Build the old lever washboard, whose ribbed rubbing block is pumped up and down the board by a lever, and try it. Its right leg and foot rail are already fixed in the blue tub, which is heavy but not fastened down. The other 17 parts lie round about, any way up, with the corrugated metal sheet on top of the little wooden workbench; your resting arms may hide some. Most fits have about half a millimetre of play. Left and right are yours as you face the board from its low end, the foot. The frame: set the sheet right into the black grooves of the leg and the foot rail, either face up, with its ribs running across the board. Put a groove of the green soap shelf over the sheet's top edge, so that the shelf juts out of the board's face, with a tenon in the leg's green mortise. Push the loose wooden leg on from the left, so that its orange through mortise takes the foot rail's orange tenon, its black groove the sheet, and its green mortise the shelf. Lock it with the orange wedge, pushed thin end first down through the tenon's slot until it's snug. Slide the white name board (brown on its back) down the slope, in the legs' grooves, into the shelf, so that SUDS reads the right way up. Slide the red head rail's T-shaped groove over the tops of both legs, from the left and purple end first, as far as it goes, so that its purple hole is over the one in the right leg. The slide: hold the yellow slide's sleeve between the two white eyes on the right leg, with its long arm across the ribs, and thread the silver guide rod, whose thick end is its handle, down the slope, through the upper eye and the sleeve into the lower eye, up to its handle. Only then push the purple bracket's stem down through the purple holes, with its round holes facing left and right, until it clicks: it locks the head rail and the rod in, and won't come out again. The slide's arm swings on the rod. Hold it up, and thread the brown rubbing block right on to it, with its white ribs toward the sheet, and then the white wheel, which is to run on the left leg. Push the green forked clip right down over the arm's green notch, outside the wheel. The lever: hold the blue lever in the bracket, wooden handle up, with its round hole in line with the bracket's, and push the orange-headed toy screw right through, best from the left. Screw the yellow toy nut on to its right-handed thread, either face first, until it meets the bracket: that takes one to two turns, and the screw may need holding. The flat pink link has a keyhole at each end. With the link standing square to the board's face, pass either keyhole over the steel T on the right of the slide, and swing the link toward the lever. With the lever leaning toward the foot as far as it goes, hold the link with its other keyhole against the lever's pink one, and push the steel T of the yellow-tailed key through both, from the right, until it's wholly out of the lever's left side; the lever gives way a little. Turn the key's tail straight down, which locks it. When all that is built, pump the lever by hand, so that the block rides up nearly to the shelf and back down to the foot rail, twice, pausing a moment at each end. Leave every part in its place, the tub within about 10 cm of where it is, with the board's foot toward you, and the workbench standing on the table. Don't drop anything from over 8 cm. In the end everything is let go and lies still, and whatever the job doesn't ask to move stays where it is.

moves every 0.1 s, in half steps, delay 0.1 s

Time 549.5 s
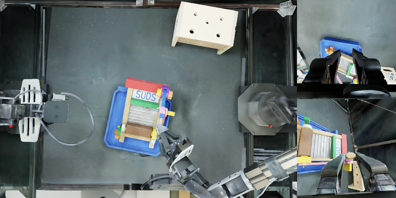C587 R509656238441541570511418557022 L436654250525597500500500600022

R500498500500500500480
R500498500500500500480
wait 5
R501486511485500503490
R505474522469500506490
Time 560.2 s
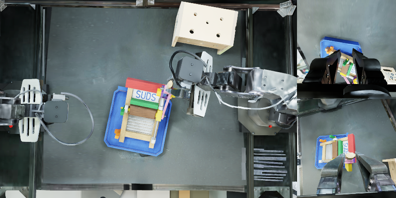C587 R514642267428570505519512598022 L436654250525597500500500600022

hold
R498500483515500497490
R494500467531500494490
R491502454543498491490
R488502449546496491490
R486508450547498490490
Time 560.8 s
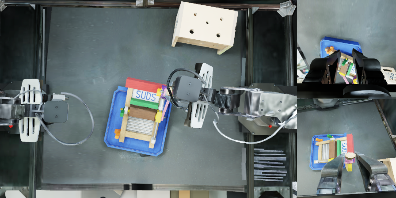C587 R513642261431569520520492598022 L436654250525597500500500600022

R486512450547498490490
R488514451547500490490
R490518453544500490490
R488520454544502490490
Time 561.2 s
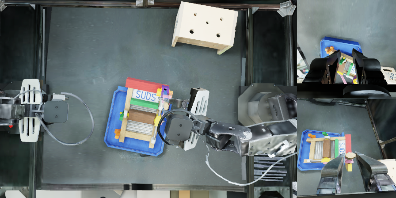C587 R512644252434565537516464592021 L436654250525597500500500600022

R489524457543502491490
R490526458545502493490
R490528461543504494490
R491530467539504493490
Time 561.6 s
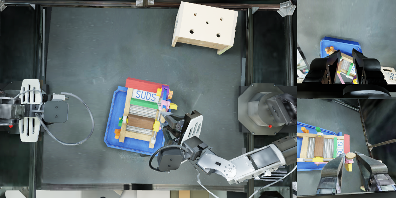C587 R510649244437557553513440579021 L436654250525597500500500600022

R493526474533504494490
R495520481525506497490
R498510490516506500490
R498510493512506502490
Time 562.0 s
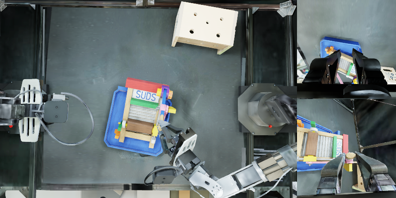C587 R509653240439548563509426566021 L436654250525597500500500600022

R497508495512506502490
R498510493512504502490
R498510493512504502490
R498508493512504502490
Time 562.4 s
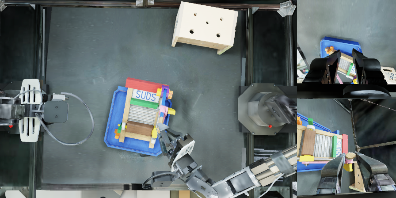C587 R509655238440544567509421560021 L436654250525597500500500600022

R498510493512504502490
R500504497507504501490
R499500502503504503490
hold
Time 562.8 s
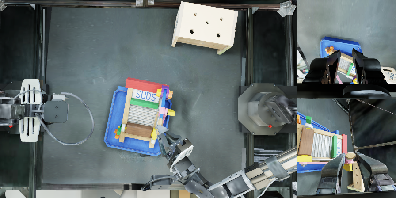C587 R509656237440541569509418556021 L436654250525597500500500600022

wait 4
R500500503
hold
R500500503
R500500503
R502498504
R502498504
hold
R500498503500504500518
R500498503500504500518
R500498503499502502515
R498492496
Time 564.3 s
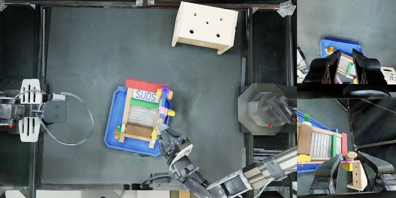C587 R509657239442541571509417555038 L436654250525597500500500600022

R498492493
R498492493
R499492494
R498492493
R500494497
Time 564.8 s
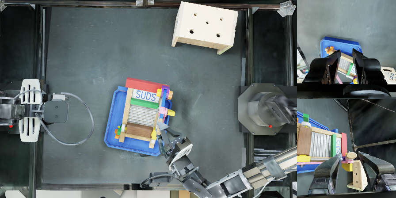C587 R509657239442541571510417556038 L436654250525597500500500600022

R500494497
R501496496
hold
hold
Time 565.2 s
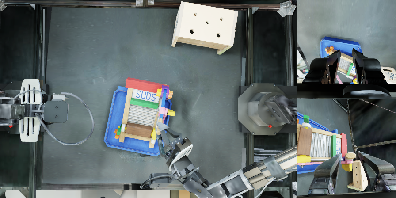C587 R509656238441540570510418556038 L436654250525597500500500600022

hold
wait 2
R518490481
R537478461501498498500
R537478458
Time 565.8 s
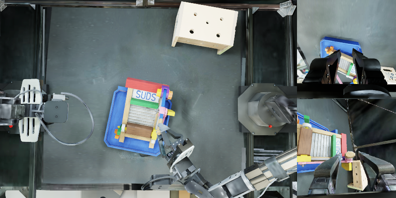C587 R511655235441540570511418556038 L436654250525597500500500600022

R539480468502490491500
R542484483501484486500
R546496504502476478500
R547508515502468473500
